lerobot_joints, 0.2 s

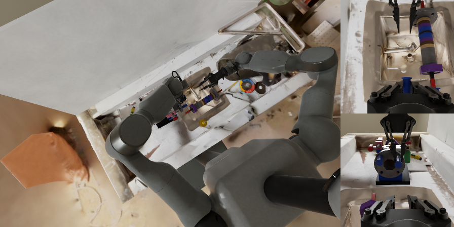R joints 18 34 -99 70 73 36 -56, 459 -168 127, 4 90 -42, 100 -4 0, 27. L joints 136 77 -74 -87 -75 25 27, 461 -39 146, -1 -34 -94, -100 4 0, 16. Camera 264 182 1069, 16 -9 -98, -52 -85 0
{"right_j1.pos": 18.1, "right_j2.pos": 34.1, "right_j3.pos": -99.5, "right_j4.pos": 69.6, "right_j5.pos": 73.1, "right_j6.pos": 35.8, "right_j7.pos": -55.6, "right_grip.pos": 30, "left_j1.pos": 136.2, "left_j2.pos": 77.0, "left_j3.pos": -74.1, "left_j4.pos": -86.6, "left_j5.pos": -75.1, "left_j6.pos": 24.8, "left_j7.pos": 26.6, "left_grip.pos": 18}

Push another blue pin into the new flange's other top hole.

{"right_j1.pos": 18.1, "right_j2.pos": 34.1, "right_j3.pos": -99.5, "right_j4.pos": 69.6, "right_j5.pos": 73.1, "right_j6.pos": 35.8, "right_j7.pos": -55.6, "right_grip.pos": 31, "left_j1.pos": 136.0, "left_j2.pos": 76.5, "left_j3.pos": -73.9, "left_j4.pos": -86.9, "left_j5.pos": -74.8, "left_j6.pos": 24.6, "left_j7.pos": 26.8, "left_grip.pos": 15}
